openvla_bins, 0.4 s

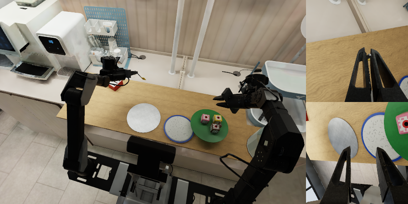R 303 -2 756, -43 2 90, 58 77 26, 26. L -99 -171 927, 76 -20 61, 65 19 -74, 3. Camera 904, 0 -58 -82

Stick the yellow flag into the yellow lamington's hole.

121 100 126 102 91 201 73 207 142 90 106 176 105 0
